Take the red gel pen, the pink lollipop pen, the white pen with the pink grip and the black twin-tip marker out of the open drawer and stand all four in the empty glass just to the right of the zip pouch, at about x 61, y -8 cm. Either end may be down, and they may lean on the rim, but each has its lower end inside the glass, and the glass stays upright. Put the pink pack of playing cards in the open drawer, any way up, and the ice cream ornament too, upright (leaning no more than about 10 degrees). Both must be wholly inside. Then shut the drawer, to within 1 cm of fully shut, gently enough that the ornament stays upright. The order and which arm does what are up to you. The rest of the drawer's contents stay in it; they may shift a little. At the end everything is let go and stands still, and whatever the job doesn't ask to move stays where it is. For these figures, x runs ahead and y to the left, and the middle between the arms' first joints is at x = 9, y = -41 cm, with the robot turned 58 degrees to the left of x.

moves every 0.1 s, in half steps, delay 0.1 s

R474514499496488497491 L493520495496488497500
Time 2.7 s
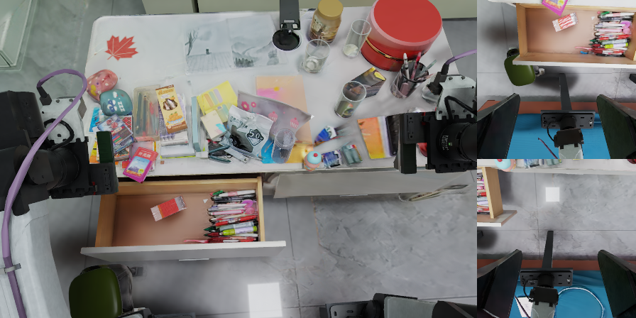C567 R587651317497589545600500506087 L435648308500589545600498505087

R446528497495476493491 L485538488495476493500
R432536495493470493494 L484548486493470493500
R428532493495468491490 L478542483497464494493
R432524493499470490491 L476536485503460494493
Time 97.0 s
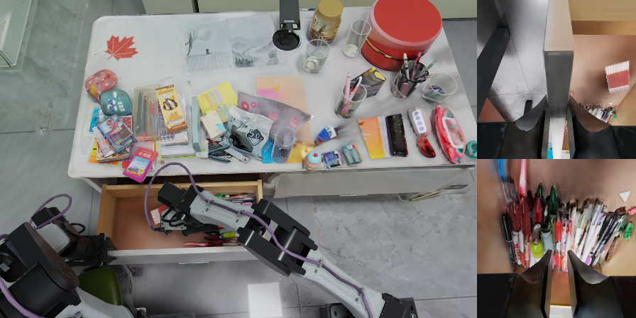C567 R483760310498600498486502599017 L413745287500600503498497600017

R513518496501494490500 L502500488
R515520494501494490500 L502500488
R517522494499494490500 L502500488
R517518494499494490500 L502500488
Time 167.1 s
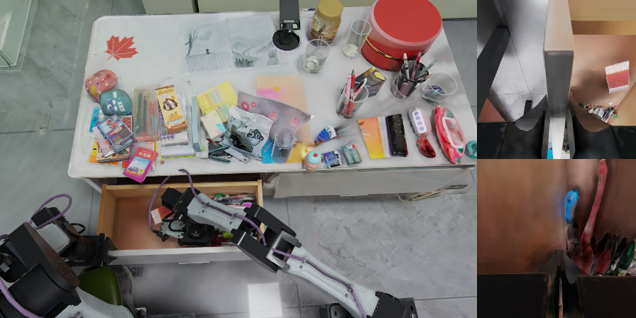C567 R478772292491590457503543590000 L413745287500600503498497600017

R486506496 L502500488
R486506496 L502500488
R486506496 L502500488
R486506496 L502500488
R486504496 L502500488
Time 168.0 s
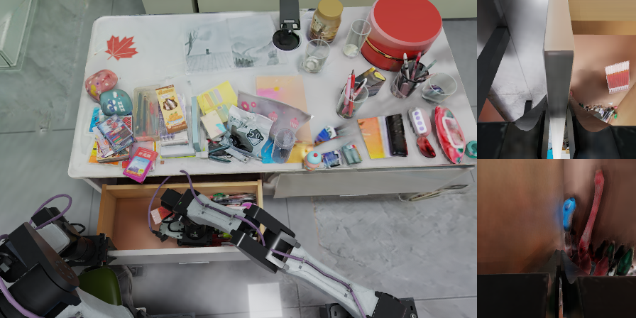C567 R477774292490590458502543590000 L413745287500600503498497600017

R499498496 L502500488
R499496496 L502500488
R500496498 L502500488
R500496498 L502500488
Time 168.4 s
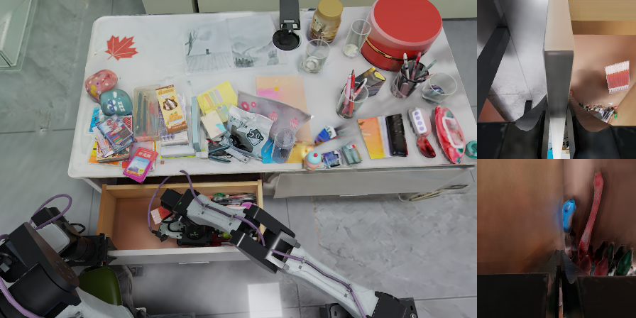C567 R476774292489590458502543590000 L413745287500600503498497600017

R501496496 L502500488
R501496496 L502500488
R501498496 L502500488
R500496498 L502500488
R500498498 L502500488
R503496496 L502500488
R504496497 L502500488
R508494497 L502500488
R511494495 L502500488
R515492494 L502500488
R517490494 L502500488
R521492493 L502500488
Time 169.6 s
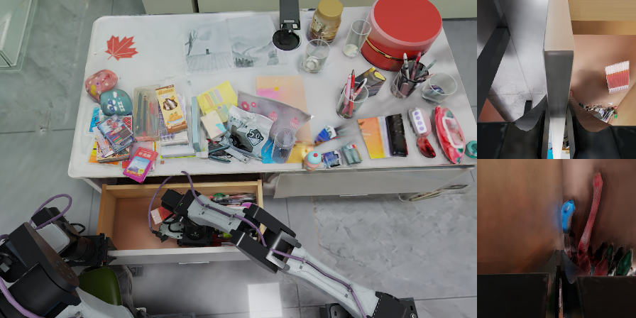C567 R477774292488590459502542591000 L413745287500600503498497600017

R525492493 L502500488
R529490492497498496500 L502500488
R532490490495498493500 L502500488
R536488491495498493500 L502500488
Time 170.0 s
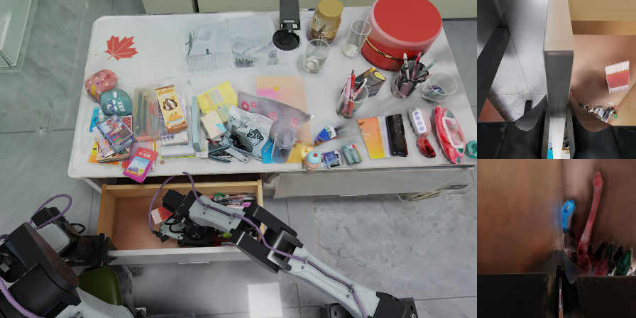C567 R476774292486591460501540591000 L413745287500600503498497600017

R538486489493498491500 L502500488
R540486491493498491500 L502500488
R540484491493500489500 L502500488
R539480493491500489500 L502500488
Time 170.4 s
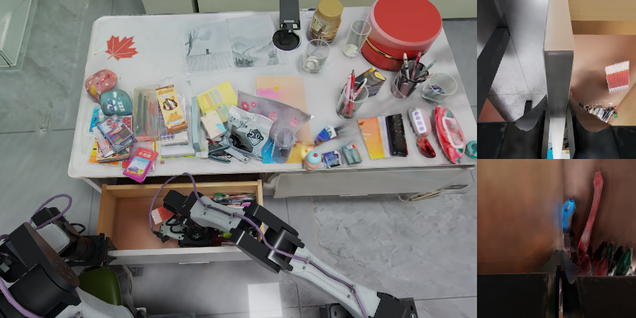C567 R477774292485591461500540592000 L413745287500600503498497600017

R539476493492500487500 L502500488
R541472495492500487500 L502500488
R541468497492500487500 L502500488
R540462499492500487500 L502500488
R540458499492500487500 L502500488
R540458499492500487500 L502500488
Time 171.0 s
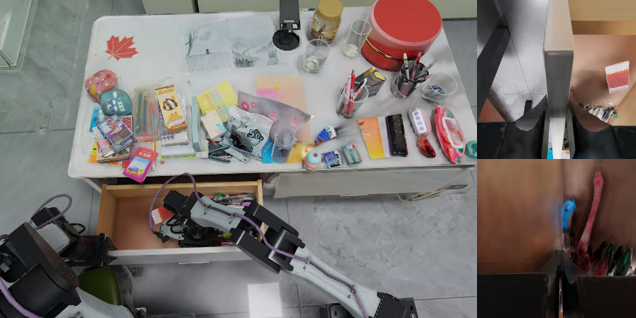C567 R477774292485591461500539592000 L413745287500600503498497600017

R538458499492500487500 L502500488
R536460501491500489500 L502500488
R534462500491500489500 L502500488
R534462500493502489500 L502500488
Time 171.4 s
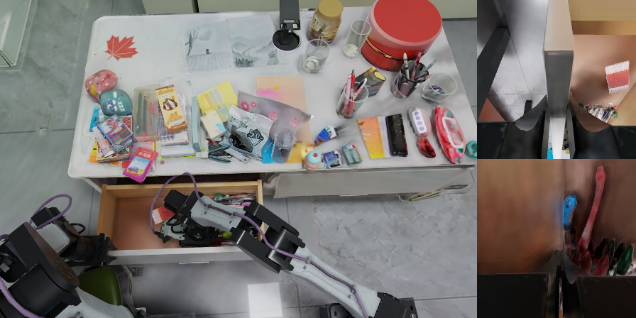C567 R478774292486591461499540592000 L413745287500600503498497600017

R532462500493502489500 L502500488
R528464500493502491500 L502500488
R522474499495502491500 L502500488
R521488495495500491500 L502500488
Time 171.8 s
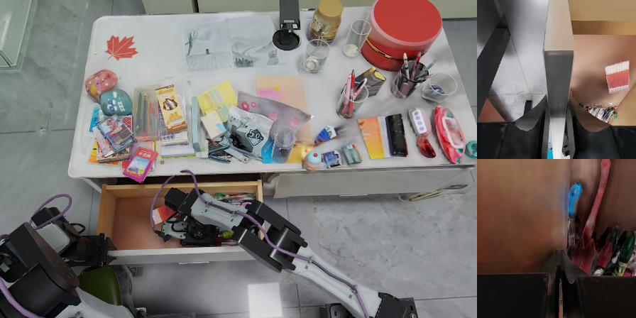C567 R479770292487590459500541591000 L413745287500600503498497600017

R519500494497500494500 L502500488
R517504496497500494500 L502500488
R517506496497500494500 L502500488
R517506496497500494500 L502500488
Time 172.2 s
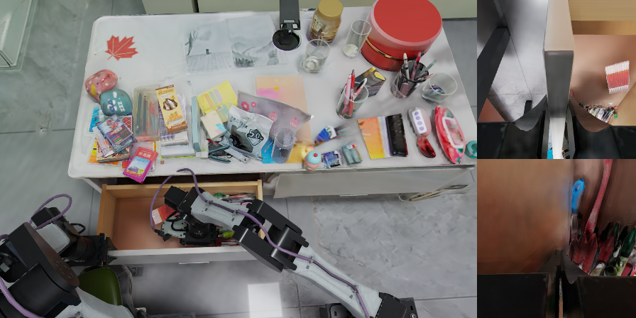C567 R479768291487590458500542591000 L413745287500600503498497600017

R517506496497500494500 L502500488
R517506496497500494500 L502500488
R515506496499500494500 L502500488
R515506496499500492500 L502500488
R515506496499500492500 L502500488
R515506496499500494500 L502500488
R515506496499500494500 L502500488
R516504500499500494500 L502500488
R516502504499500494500 L502500488
R515500508499500494500 L502500488
R517498512499500494500 L502500488
R516498514499500494500 L502500488
R516502518 L502500488
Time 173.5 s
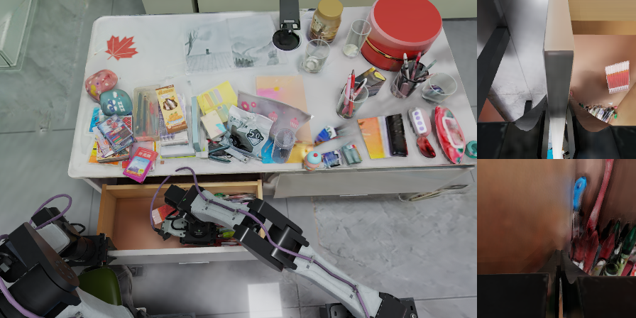C567 R479766291487589457500543590000 L413745287500600503498497600017

R515506522503500494500 L502500488
R515512526506500497500 L502500488
R514516528508500497500 L502500488
R514520532510500497500 L502500488
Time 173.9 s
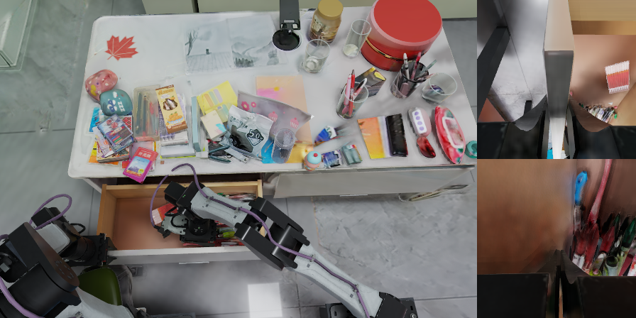C567 R480764292488589456501545589000 L413745287500600503498497600017

R514520534515500496500 L502500488
R513520538517500496500 L502500488
R513522542521500497500 L502500488
R514524544523500497500 L502500488
R512526546525500495500 L502500488
R512524546527500495500 L502500488
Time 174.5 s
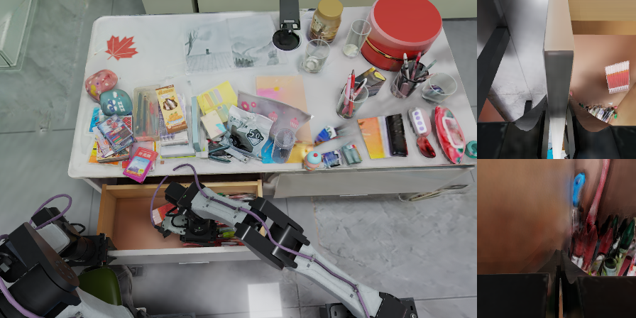C567 R480765292487589457501544590000 L413745287500600503498497600017

R512522544527500493500 L502500488
R513524540527500493500 L502500488
R511520536527500493500 L502500488
R512518532525500493500 L502500488
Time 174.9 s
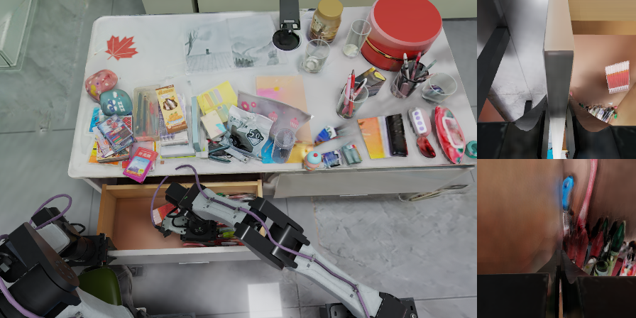C567 R479768294486591461500540592000 L413745287500600503498497600017

R510516534523498491500 L502500488
R509518536521498491500 L502500488
R509516536521500493519 L502500488
R510518534519500492519 L502500488
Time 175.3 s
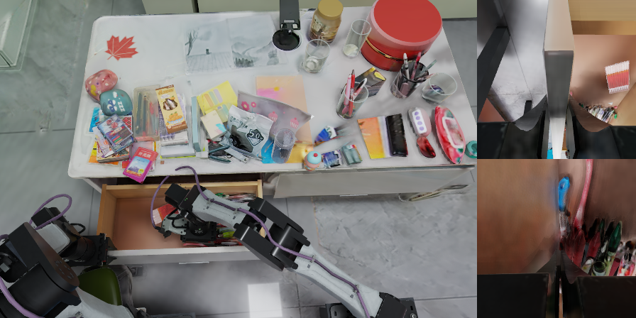C567 R479768295486592463500537593000 L413745287500600503498497600017

R510518532517500492515 L502500488
R510518530517500494500 L502500488
R508518527515500494500 L502500488
R509518525515500494500 L502500488
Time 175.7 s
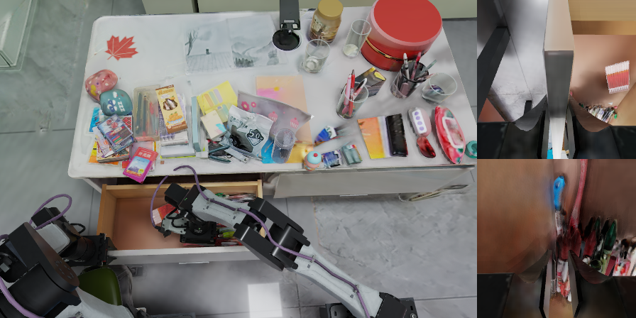C567 R479768296487593465500535594018 L413745287500600503498497600017

R509516523513500494500 L502500488
R509516521513500496500 L502500488
R509516521511500495500 L502500488
R508516519511500495500 L502500488
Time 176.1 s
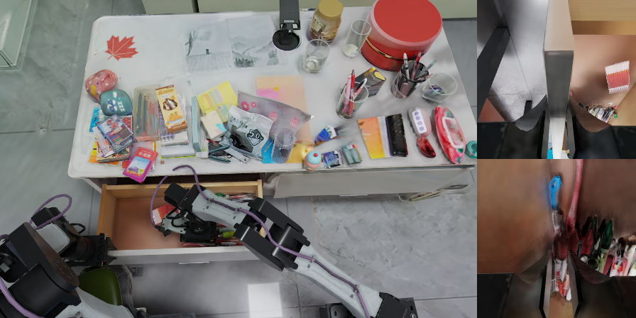C567 R479768297487593466501534594018 L413745287500600503498497600017

R508516519511500495500 L502500488
R508516519511500495500 L502500488
R508516519511500495500 L502500488
R508516519511500495500 L502500488
R508516519511500495500 L502500488
R508516519511500495500 L502500488
R508516519511500495500 L502500488
R510516519511500495500 L502500488
R508516519511500495500 L502500488
R508516519511500495500 L502500488
R508516519511500495500 L502500488
R507518521511500495500 L502500488
R507522523511500495500 L502500488
R507524525511500495500 L502500488
R507526523508500497500 L502500488
R507528525508500497500 L502500488
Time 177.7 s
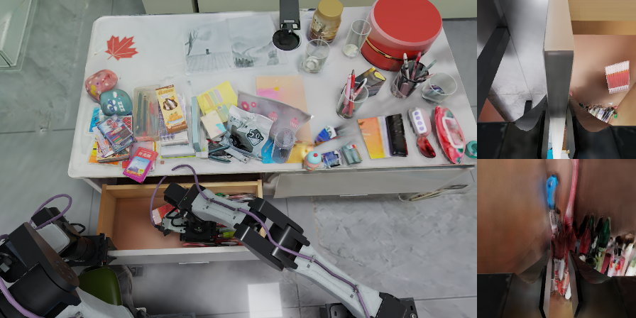C567 R479769298488594468501533594019 L413745287500600503498497600017

R507530525508500497500 L502500488
R507532527506500497500 L502500488
R506532529508500499500 L502500488
R507528527508498499500 L502500488
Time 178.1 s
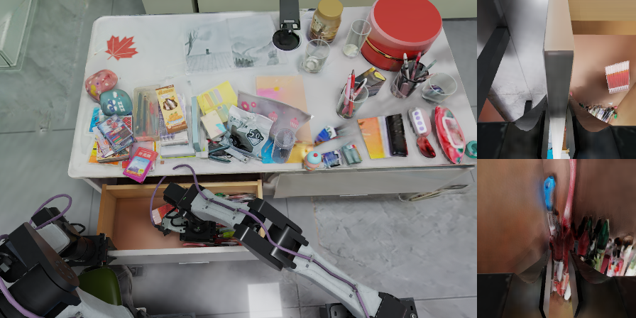C567 R479769298489594468502533594019 L413745287500600503498497600017

R507524525508498499500 L502500488
R505524525508498501500 L502500488
R505524521506498501500 L502500488
R506522519 L502500488
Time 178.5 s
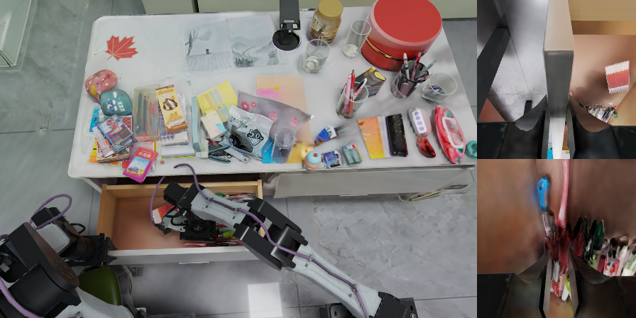C567 R479770299489594469502532595019 L413745287500600503498497600017

R506522519 L502500488
R504516513 L502500488
R503510504 L502500488
R504508501 L502500488
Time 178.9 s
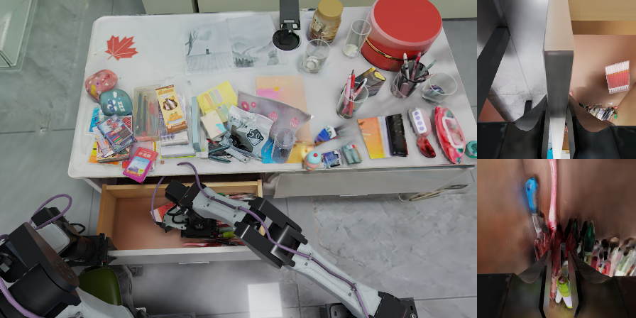C567 R480772301489595470501530595019 L413745287500600503498497600017

R504508501 L502500488
R504508501 L502500488
R502508500 L502500488
R502508500 L502500488
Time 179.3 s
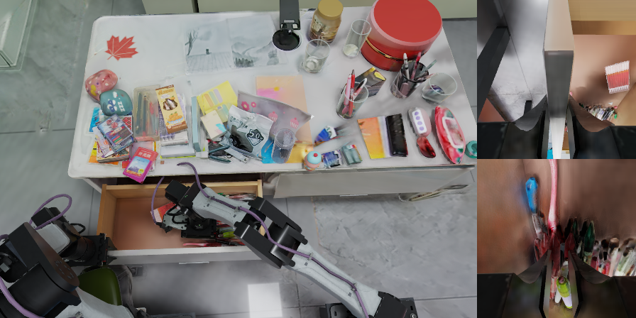C567 R480772301489595470501530595019 L413745287500600503498497600017

R504508499 L502500488
R502504498 L502500488
R503502496 L502500488
R503502496 L502500488
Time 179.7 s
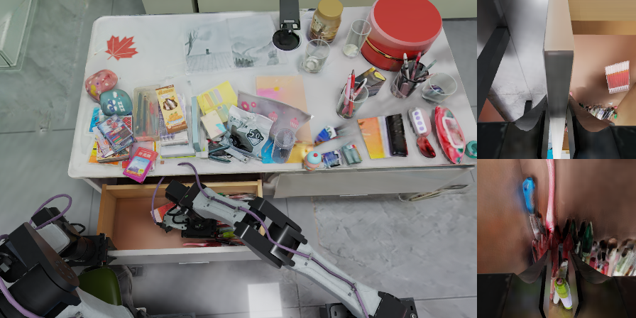C567 R480773302489595471500529596019 L413745287500600503498497600017

R503502496 L502500488
R503502496 L502500488
R503502496 L502500488
R503502496 L502500488
R503502496 L502500488
R503502496 L502500488
R503502496 L502500488
R500502498 L502500488
R498502498 L502500488
R498500500 L502500488
R496500499 L502500488
R494500499 L502500488
R490498501 L502500488
R486498500 L502500488
R482498500 L502500488
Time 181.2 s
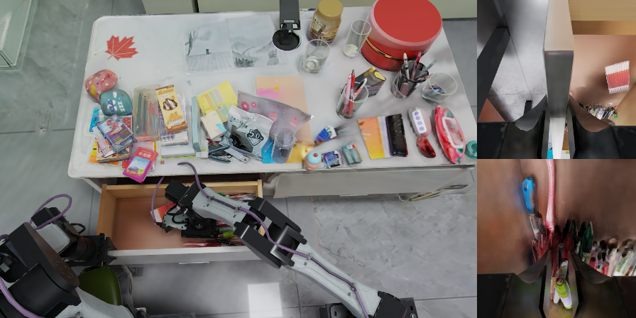C567 R480773302490595471501530596019 L413745287500600503498497600017

R478496499 L502500488
R476496499 L502500488
R476496501 L502500488
R476496501 L502500488
